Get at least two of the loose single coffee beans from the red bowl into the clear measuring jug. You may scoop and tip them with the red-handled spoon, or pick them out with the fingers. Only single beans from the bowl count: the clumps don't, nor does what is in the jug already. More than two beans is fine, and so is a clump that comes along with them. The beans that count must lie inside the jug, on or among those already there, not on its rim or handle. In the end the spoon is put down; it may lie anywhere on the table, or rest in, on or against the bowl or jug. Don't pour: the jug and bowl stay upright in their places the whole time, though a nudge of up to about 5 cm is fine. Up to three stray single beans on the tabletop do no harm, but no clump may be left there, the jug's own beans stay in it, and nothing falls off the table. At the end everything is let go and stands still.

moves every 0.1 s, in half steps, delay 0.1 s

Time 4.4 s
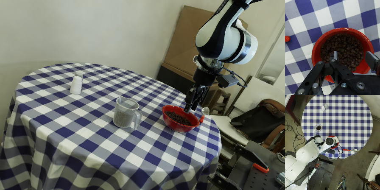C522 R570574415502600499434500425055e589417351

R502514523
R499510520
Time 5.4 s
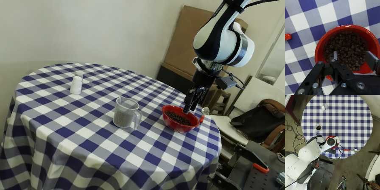C522 R571576418500600500435500424055e589419354

hold
hold
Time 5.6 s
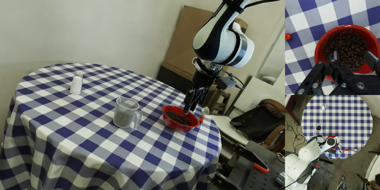C522 R570576418500600500435500424055e589419354

hold
R503512500
R503524500
R506546500
R507558501
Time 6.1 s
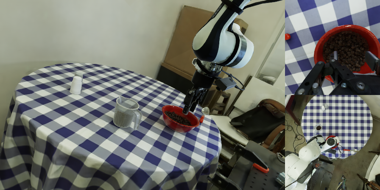C522 R570577418500600500435500424055e589420355

R507562504
R506552505
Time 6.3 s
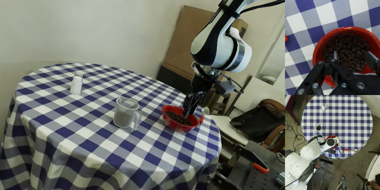C522 R571581417500600500435500424055e588422357

R502544507
R499534507
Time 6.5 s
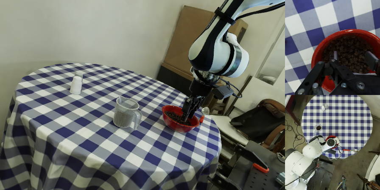C522 R572585417500600500435500424055e587425360

R498528506
R499524504
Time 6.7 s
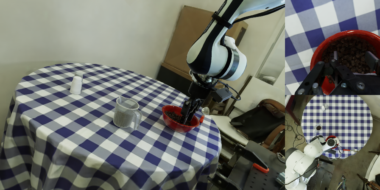C522 R572588417500600500435500424055e586427362

R499522504
R500520503
